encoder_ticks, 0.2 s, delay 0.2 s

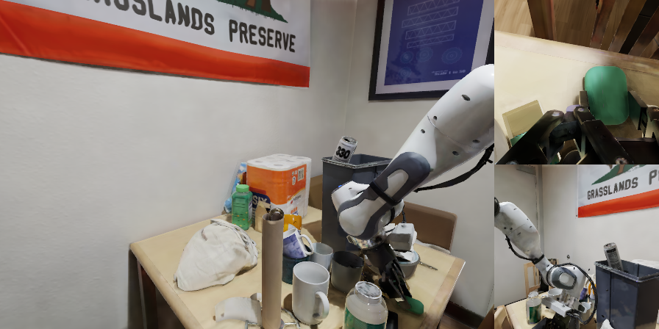R joints 24 35 -30 -115 6 113 -24, 434 -82 20, -57 -13 -81, -22 98 -1, 43. Camera 278 613 511, 76 -62 -21, -63 -77 1
2317,2446,1708,734,2112,3328,1774,43

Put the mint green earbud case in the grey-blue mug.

2357,2329,1682,736,2075,3252,1796,3
